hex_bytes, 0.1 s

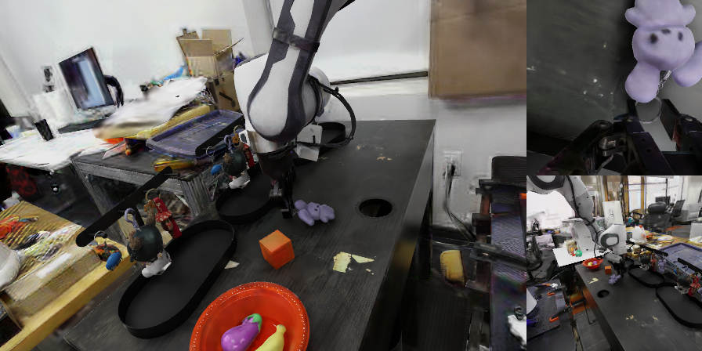R -37 424 609, 2 100 -2, -22 -2 -98, 29. Camera 449, -11 46 88, 97 22 0

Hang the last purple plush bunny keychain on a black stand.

7EC83C8058037FE83BFFD
